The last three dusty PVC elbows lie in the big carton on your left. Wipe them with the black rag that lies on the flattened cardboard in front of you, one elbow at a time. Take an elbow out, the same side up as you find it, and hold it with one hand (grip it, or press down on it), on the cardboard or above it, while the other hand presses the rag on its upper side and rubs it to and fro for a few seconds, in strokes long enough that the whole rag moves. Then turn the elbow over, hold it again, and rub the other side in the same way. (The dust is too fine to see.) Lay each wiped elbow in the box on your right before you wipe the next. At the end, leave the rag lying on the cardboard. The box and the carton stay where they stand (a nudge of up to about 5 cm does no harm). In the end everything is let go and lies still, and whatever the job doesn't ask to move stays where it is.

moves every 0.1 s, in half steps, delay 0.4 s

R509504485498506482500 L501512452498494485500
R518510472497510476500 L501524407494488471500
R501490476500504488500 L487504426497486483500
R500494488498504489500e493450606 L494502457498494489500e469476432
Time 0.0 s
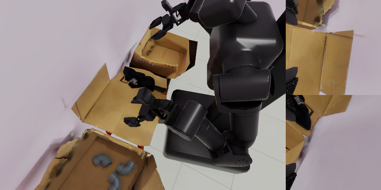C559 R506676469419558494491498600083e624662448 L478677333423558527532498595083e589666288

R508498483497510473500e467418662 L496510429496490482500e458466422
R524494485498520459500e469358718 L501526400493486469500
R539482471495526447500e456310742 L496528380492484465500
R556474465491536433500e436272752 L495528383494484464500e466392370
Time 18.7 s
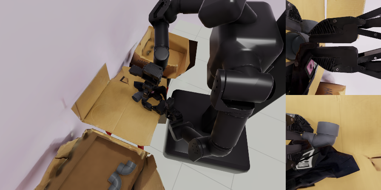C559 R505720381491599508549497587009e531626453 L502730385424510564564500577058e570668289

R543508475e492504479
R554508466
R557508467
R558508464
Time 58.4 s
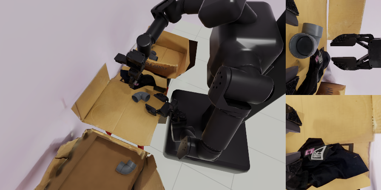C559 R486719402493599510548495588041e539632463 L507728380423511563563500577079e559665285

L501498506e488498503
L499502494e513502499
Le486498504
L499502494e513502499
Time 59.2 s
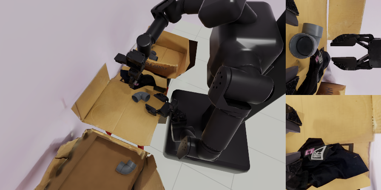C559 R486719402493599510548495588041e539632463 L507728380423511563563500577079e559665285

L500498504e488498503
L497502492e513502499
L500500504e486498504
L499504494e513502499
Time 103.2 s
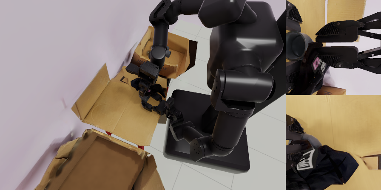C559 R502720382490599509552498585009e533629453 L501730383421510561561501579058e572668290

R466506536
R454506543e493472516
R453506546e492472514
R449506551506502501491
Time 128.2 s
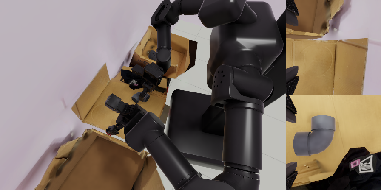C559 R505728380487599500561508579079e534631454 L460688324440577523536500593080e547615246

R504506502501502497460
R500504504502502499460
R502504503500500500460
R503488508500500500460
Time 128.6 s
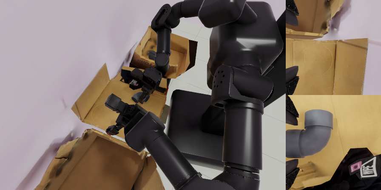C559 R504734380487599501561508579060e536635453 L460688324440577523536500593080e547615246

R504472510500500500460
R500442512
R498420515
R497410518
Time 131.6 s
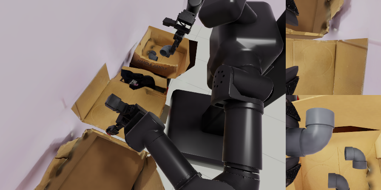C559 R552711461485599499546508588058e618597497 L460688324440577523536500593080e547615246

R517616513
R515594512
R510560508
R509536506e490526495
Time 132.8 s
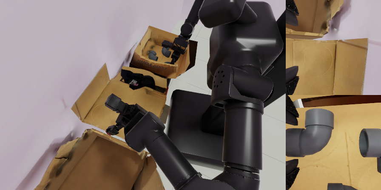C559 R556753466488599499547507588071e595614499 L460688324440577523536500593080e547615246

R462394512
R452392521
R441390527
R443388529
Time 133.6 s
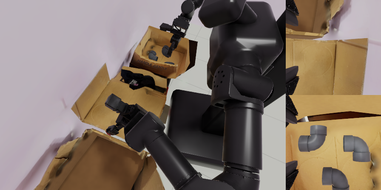C559 R550718471489599498548507588075e612597499 L460688324440577523536500593080e547615246

R468436525
R487480513
R500498504
hold
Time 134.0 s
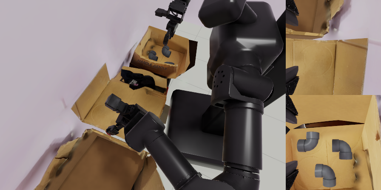C559 R539693476489599498547507588075e615593498 L460688324440577523536500593080e547615246

hold
hold
hold
hold
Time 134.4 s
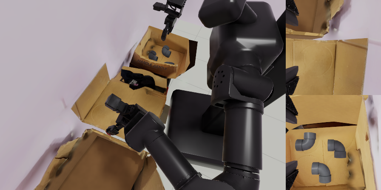C559 R538691477488599498547507588075e615592498 L460688324440577523536500593080e547615246

hold
hold
hold
hold
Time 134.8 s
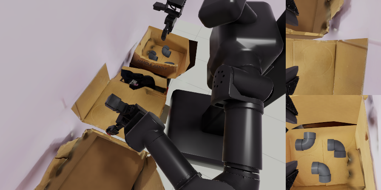C559 R538691478487599499547507588075e615592498 L460688324440577523536500593080e547615246

hold
hold
hold
hold
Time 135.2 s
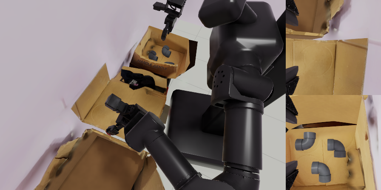C559 R538691478487599499547507588075e615592498 L460688324440577523536500593080e547615246

hold
hold
hold
hold
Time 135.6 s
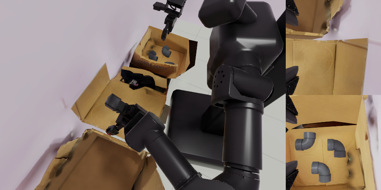C559 R538691478487599499547507588075e615592498 L460688324440577523536500593080e547615246

done
